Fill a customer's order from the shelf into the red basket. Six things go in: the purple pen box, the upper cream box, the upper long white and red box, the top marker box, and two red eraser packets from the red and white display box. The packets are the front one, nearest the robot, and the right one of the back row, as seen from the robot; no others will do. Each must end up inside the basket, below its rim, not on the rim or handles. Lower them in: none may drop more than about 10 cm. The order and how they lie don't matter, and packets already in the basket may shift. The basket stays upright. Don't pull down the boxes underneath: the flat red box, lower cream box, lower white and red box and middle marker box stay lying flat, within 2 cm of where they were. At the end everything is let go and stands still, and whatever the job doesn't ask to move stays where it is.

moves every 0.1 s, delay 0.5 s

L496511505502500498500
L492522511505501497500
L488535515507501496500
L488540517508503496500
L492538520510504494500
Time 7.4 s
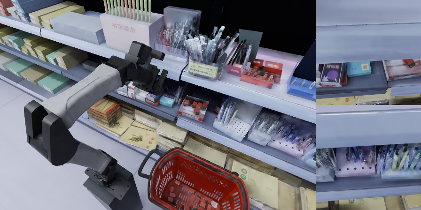C547 R623619309542565564584498446074 L492620389539568562585499447073

L494532523513505493500
L495529524514506492500
L496527525515506492500
L496528525515506492500
L497530524514506493500
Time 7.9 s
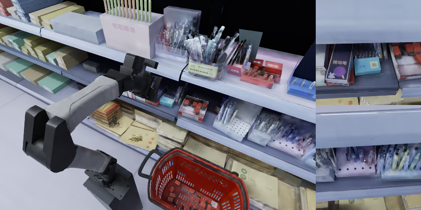C547 R623619309542565564584498446074 L487632392540564566586499449073

L497530521512506494500
L499522517511505495500
L500514514511505495500
L501510512510505495500
L499511509508504496500
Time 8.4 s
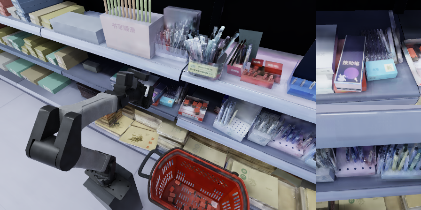C547 R623619309542565564584498446074 L481647400545552572585498448073

L499513506506503498500
L499512502504503498500
L500512501503503499500
L499513501502503499500
L498515500502502499500
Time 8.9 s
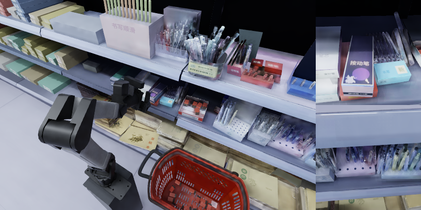C547 R623619309542565564584498446074 L479655406550542576584499445073

L498516498
L498514496
L500510496
L500509496
L500510495
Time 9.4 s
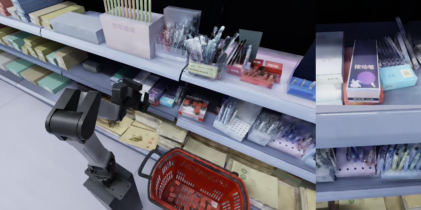C547 R623619309542565564584498446074 L478658409552536577583500444073

L499512494497502501500
L499513493497502501500
L499511493497501501500
L500508495
L500503498
